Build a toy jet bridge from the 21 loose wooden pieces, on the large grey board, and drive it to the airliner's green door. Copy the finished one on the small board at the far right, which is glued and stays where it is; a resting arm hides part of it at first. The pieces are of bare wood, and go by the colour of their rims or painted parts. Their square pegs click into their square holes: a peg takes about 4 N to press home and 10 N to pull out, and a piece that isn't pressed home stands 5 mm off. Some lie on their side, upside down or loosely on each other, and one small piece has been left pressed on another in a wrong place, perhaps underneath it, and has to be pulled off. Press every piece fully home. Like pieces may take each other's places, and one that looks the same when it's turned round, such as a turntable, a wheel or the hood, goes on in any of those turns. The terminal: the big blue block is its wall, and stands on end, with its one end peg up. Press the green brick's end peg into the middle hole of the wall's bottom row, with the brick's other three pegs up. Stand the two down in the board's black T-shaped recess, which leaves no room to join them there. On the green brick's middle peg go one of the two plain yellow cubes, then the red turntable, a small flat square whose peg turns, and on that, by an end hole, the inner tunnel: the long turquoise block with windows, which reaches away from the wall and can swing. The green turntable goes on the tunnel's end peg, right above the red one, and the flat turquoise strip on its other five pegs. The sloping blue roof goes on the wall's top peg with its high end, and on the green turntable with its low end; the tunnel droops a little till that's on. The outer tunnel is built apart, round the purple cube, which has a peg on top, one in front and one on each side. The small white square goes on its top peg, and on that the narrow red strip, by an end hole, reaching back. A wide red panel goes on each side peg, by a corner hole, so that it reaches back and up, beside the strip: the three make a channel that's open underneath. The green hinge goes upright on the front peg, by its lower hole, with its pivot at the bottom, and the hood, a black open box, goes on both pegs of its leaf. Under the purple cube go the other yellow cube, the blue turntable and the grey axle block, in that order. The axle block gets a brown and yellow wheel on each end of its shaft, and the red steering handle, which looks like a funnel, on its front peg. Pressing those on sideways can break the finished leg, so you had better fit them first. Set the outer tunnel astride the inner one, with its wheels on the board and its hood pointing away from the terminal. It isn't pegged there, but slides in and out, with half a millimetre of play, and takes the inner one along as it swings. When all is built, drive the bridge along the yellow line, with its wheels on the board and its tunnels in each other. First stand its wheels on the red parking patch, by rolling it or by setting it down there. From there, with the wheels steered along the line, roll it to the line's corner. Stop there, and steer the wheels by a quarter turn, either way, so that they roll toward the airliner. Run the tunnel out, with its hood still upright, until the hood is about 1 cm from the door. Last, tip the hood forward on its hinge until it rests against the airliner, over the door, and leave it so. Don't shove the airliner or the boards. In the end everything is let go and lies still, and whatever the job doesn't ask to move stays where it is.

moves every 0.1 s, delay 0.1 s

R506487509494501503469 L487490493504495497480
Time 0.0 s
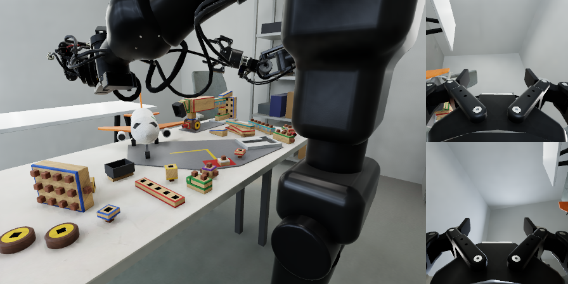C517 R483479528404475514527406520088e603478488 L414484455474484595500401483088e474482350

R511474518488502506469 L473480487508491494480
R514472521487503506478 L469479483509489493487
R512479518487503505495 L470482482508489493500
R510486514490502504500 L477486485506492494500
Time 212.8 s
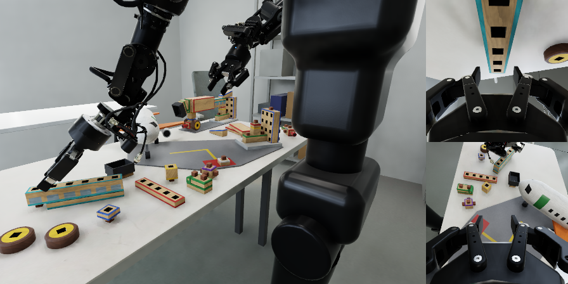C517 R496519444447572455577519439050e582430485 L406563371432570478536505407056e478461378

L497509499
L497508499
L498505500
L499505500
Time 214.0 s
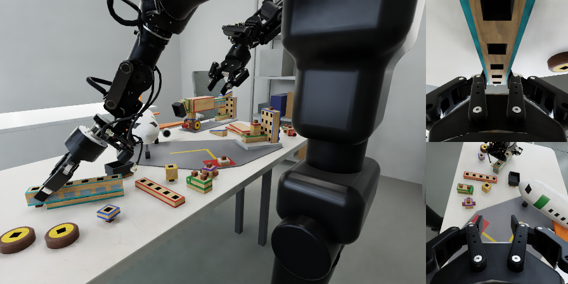C517 R496519444447572455577519439050e583430485 L404568369432570477536504407032e478467376

L500500501500500500468
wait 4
R506499513498507500507 L502485501501500499490
R511498525496513500507 L505471502501499498490
R511499524496511500505 L500470502
R512501525496512499500 L509479507505497495490
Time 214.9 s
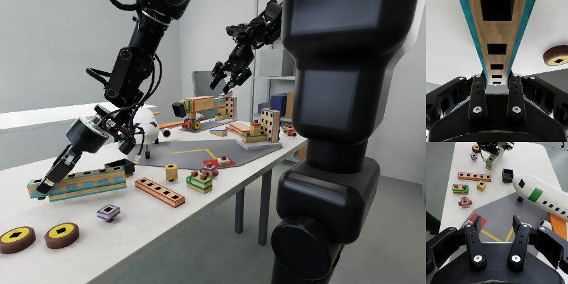C517 R499518452441570459568516429056e589430487 L407560371435573477537504407032e477457377

R514502531495515499500 L522486509508495489490
R512502526496512499500 L516487509507495492490
R512504525497512499500 L516488509507496493490
R515505528496514498500 L523490512508496490490
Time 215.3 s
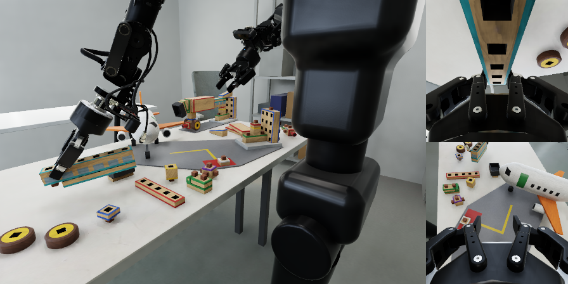C517 R504519464435569467554511417056e597430490 L416556375447583482543507410032e476447376

R515506526496513498500 L518490511507496492490
R514507526497512498500 L516488512508497492490
R517509528497514497500 L522489514509497490490
R516508526497513497500 L518488514508497492490
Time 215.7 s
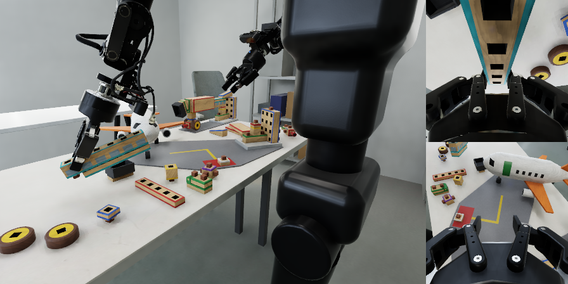C517 R509521474432569475540506409056e603431490 L424553380458590488548511413032e476440373

R517509525497512497500 L518488515509498492490
R519510529497513497500 L521487516510498491490
R519511527497513496500 L519488515509498492490
R519510527497513496500 L519487516509498493490
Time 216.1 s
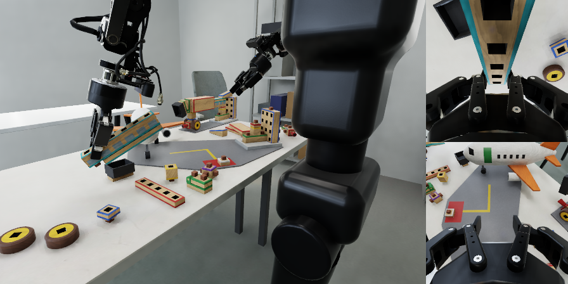C517 R515525484432571484524501403056e609432491 L433549386470595498551515415032e475433369

R521511528497513496500 L521486518510499492490
R521512528498512496500 L520486518510500492490
R522512527498512496500 L519486517510500493490
R523512528497513496500e516506500 L520485518511500492490
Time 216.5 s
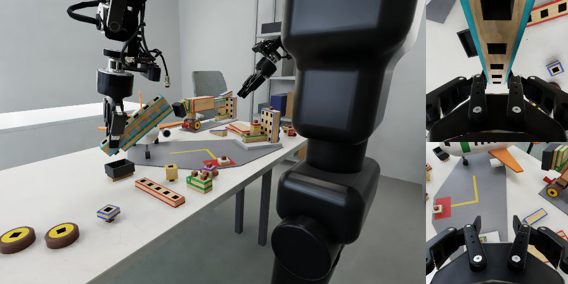C517 R523529495434574492508496400056e614433491 L442544393481598511553520418032e475427364

R523512528497513495500e515506500 L519484519511500492490
R523511527498513495500 L519483518510500493490e503488490
R524511526498513495500 L520483519511501493490e503488490
R525511525498512495500 L519483519511501494490
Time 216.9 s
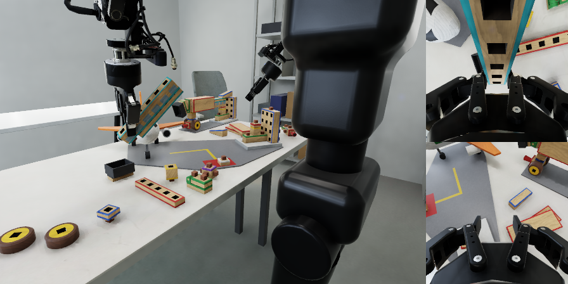C517 R533534506438579501489493401056e618435490 L451537402492596526554526420032e476423359

R527512526498512495500 L518482518511501494490
R527513526498512495500 L520481519511502494490
R528513525498512494500 L519481519511502494490
R529513524498512494500 L519480519511502494490
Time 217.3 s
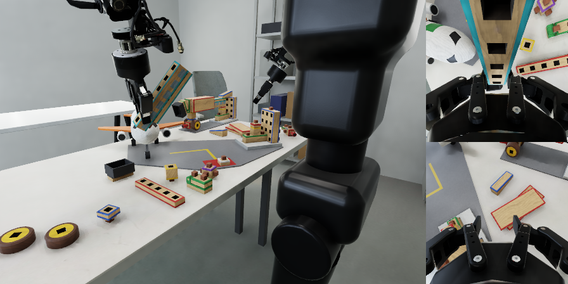C517 R544539517445583508473491404056e621435490 L459530409502592539555532423032e476420354

R529513524498512494500 L519480519511503494490
R530513523498512494500 L519479519512503495490
R519508514499508496500 L511487511507501497490
R520509514499508496500 L512486510507502497490
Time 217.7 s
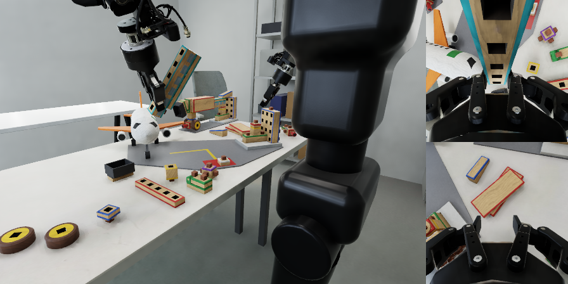C517 R554544525453587514458492410056e622436490 L466523415509586551555538425032e476419350

R525511517498509495500 L516482514509503496490
R532514521498511494500 L519478517511504495490
R520509513499507496500 L511486511507502497490
R520510512498507495500 L511486510507502497490
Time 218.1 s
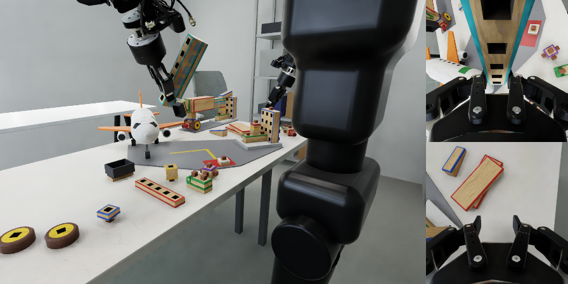C517 R565548533461590518446493416056e622438490 L473516420517578560554544428032e476418346

R525512515498509495500 L516481513510503497490
R531514518498510494500 L519477515512504496490e497504484
R522510511498507495500 L512485510507503497490e497505486
R521510511499507495500 L511486508507503497490
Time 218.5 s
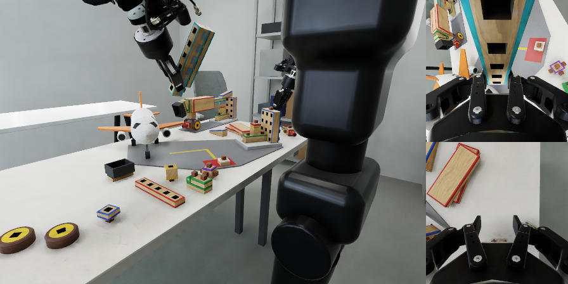C517 R574552538469593519437495423056e621440491 L479510425523570567552550431032e475418343

R525513513499508495500 L514483510508503497490
R528514514498509494500 L516482510509503497490
R522511510498507495500 L512485508507503498490
R516511507499505496500 L506492504504501499490e497506491
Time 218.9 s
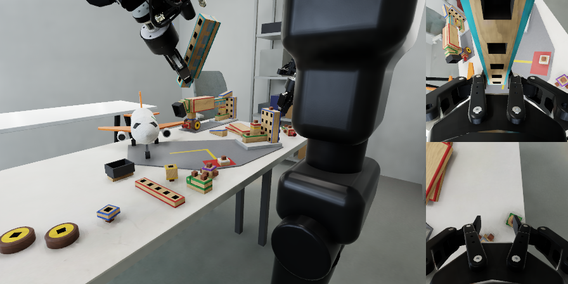C517 R584556544477595521428498431056e619442492 L484504428529562573551555433032e475420340

R513512505499504497500 L501496502e496507491
R511511504499503498500
R509509503499502498500
R507507502
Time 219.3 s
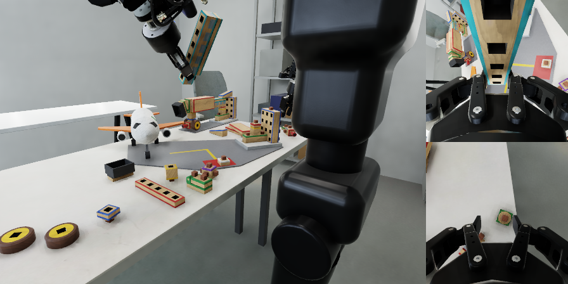C517 R589561546482596521425500434056e617445493 L485503428529561574551555434032e474421338

R506506501499502499500
R506506501
R505506502499502499500 Le497506495
R505505502499502499500 Le497507494
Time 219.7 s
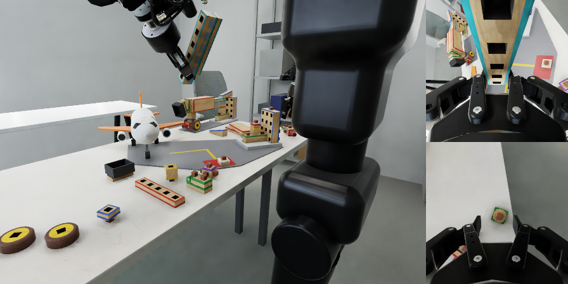C517 R591563547483596521423500436056e616447493 L485503429529561574551556434032e474422337

R502503501
hold
hold
hold
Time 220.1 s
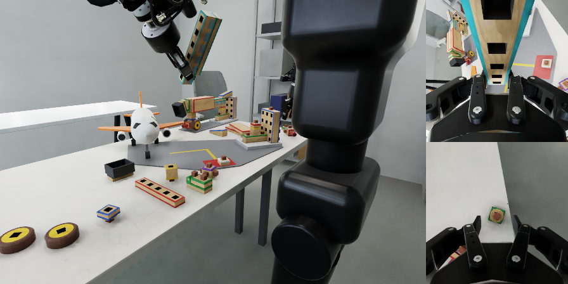C517 R592563547484597521423501437056e616448493 L485503428529561574551555434032e473422336

hold
hold
hold
hold
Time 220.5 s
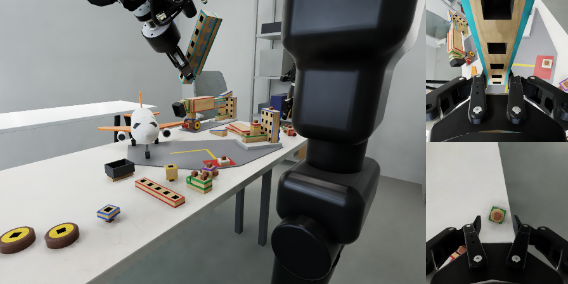C517 R592563547484597520422500437056e615449493 L485503429529561574551556434032e473423336

R499509501
R499517501
R499517500
R500514500
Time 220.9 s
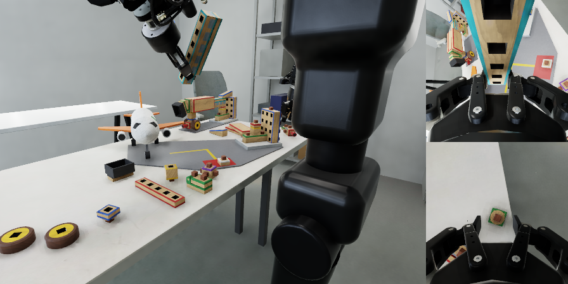C517 R591568547484597520422500437056e614452494 L485503429529561574551556434032e473423336

R499511501
R500510501
R499508501
R500506501
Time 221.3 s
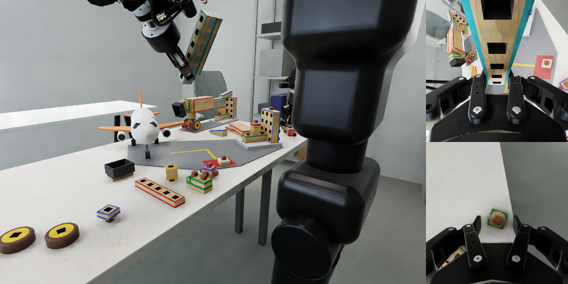C517 R591572548484597520422500437056e612456494 L485503429529561574551556434032e473423336

R499506501
R499506501
R499507500
R500505501
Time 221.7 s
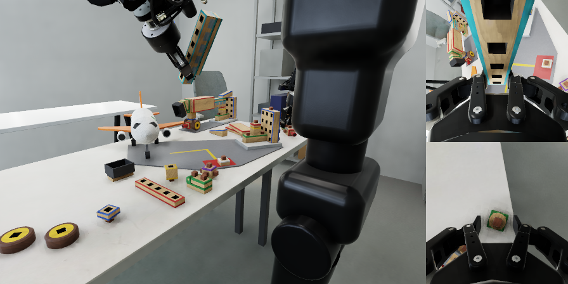C517 R591574548484597520422500437056e611458494 L485503429529561574551556434032e473423336

R500502500501500499460
R500500500501500500460
R499499500500500500460
R501499501500500500470
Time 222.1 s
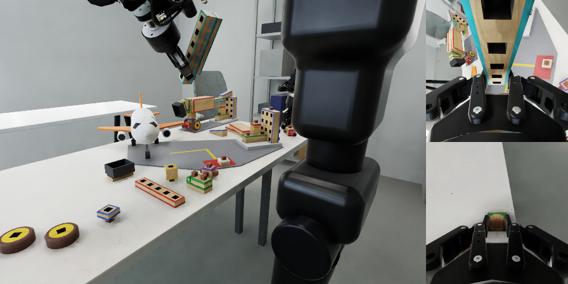C517 R591575548484597520422501437031e610459494 L485503429529561574551556434032e473423336

R501499502500500500470
R501500501500500500470
hold
hold
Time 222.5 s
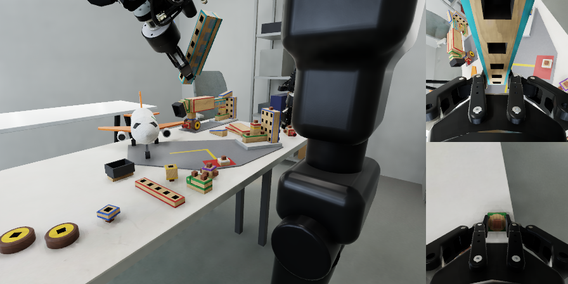C517 R591575548484597521422501437031e611458494 L485503429529561574551556434032e473423336

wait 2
R499485498499500501490 L503501501
R497470497499501502490 L505501503
R498470501500502502490 L505501503
R491477493496505508490 L503501502
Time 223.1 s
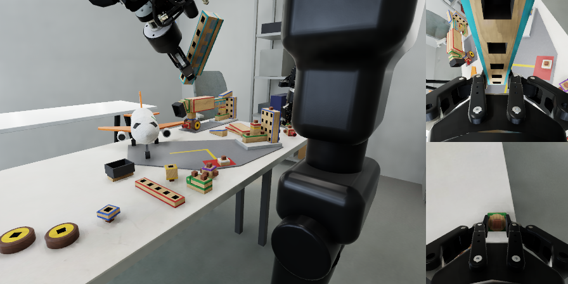C517 R589566546481596518421497438031e614452493 L486503429529561574551556435032e473423336

R484480484492507513490
R477480482492508515490
R473482482492507514490
R482488488494504509490
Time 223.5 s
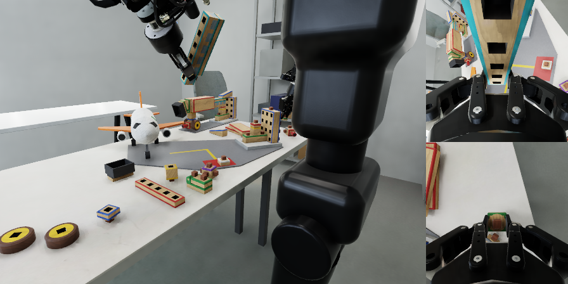C517 R581560539467594511418477447031e618447493 L486503429529561574551556434032e473423336

R481488489495503509490
R474486486494504511490 Le498505496
R474487486494504511490 Le498505496
R474487486495503510490
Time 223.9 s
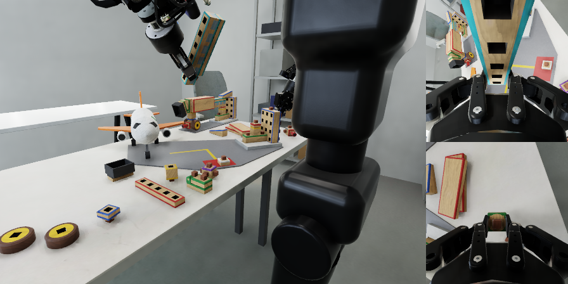C517 R571556534455589506420462453031e621446492 L486504429529561574551556434032e473423336

R472486485494503511490
R469484484494503512490
R470485484494503511490
R470485483493502510490
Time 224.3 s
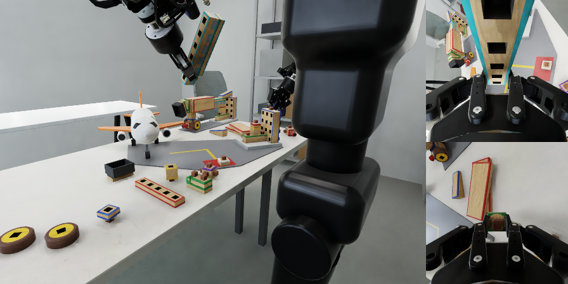C517 R559551527442581500425447460031e621446492 L486503429529561574551556434032e473424336

R469484483493501510490
R480490489496501506490e505503499
R479490488496501506490e505504499
R477488485494501508490
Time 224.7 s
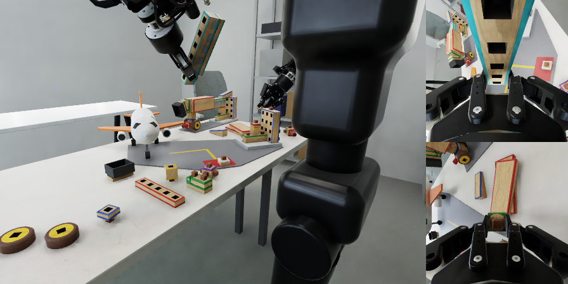C517 R547545520432573495432435467031e622446492 L486503429529561574551556434032e473424336

R472485481493501509490
R481491487496501506490
R481491486496500505490
R476488483493500507490
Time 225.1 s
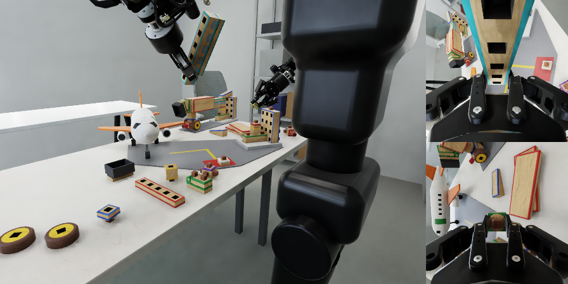C517 R538540514426566491438426473031e621447492 L486503429529561574551556434032e473424336

R470485478492500508490
R481490486495500505490
R482491485495500505490
R477487481493501507490e500507500
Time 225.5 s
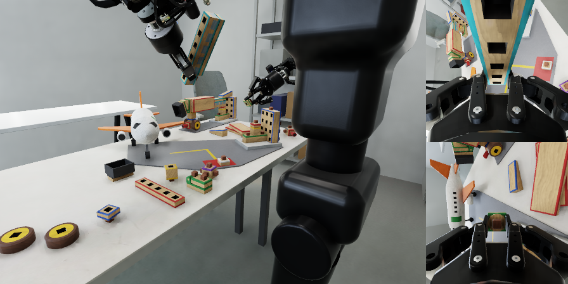C517 R531536509421560487443420479031e620448492 L486503429529561574551556434032e473424336

R472485476492500508490e498509501
R483491485495500505490
R484492484494500504490 Le498504497
R479488479492500505490 Le498504497
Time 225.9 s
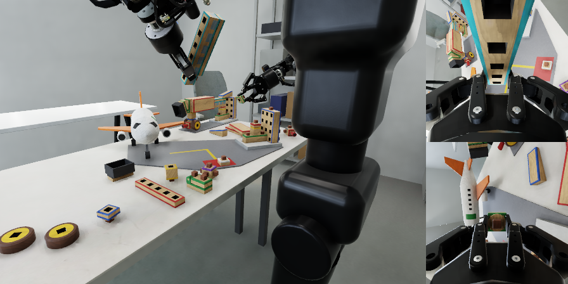C517 R520531500416550481451414488031e619450493 L486504429529561574551556434032e473424335

R475485473491499507490
R484490483494499504490
R485491483493499504490
R481488478491500505490
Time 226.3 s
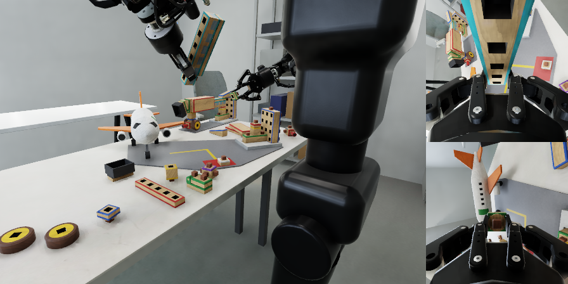C517 R514527493413544477456410496031e616452493 L486504429529561574551555434032e472425335

R477485472489500506490
R485491482493499504490e498510500
R486491481493499504490e499511500
R484489477490500504490
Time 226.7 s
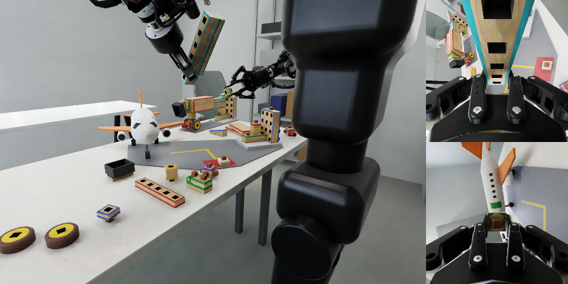C517 R507522484410534472462408506031e614455493 L486503429529561574551556434032e472425335

R480486470488499505490
R481485470488499505490
R482485469487499504490
R484487471488499504490
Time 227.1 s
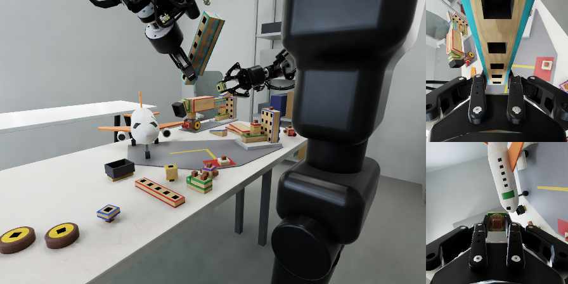C517 R499516472409523466468408522031e610459493 L486503429529561574551556434032e472425335

R485487471487498504490
R485486469485498504490
R487488475488499503490e494516497
R488489474487499502490e495518496
